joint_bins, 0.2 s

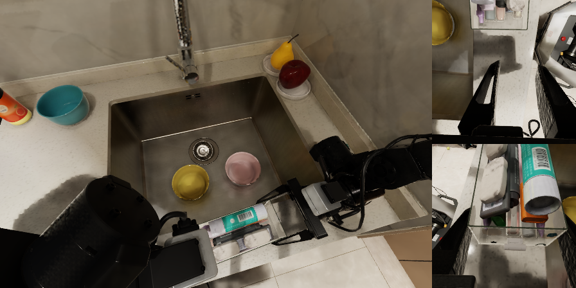R joints 19 115 -67 16 61 -92, 286 -72 28, -29 89 -35, 95 31 0, 70. L joints -59 84 -51 19 17 25, 211 96 108, 10 -37 -92, -95 -30 1, 31. Camera 228 33 429, 50 0 -87, 0 -100 0

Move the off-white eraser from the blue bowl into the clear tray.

128 128 128 128 128 128 171 132 114 139 129 125 131 82
